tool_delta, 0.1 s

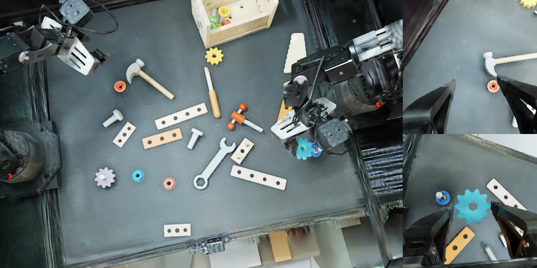R 239 751 115, 25 80 -55, -86 -9 -50, 52. L -268 706 357, 37 82 43, 73 3 -68, 59. Camera 862, -1 98 19, 100 1 0

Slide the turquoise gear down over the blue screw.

R508472513509504496490 L500500500
